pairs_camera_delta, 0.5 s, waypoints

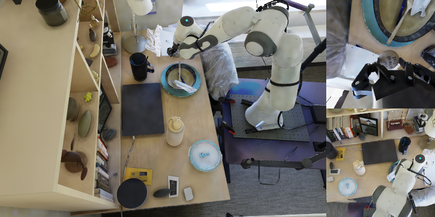R 82 -363 1437, -12 24 96, -87 45 -22, 71. Camera 1231, 1 -45 -89

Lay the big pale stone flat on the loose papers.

position x=+29 y=-85 z=+95 rotation rx=+0.1 ry=+3.9 rz=+10.3 grip=-40
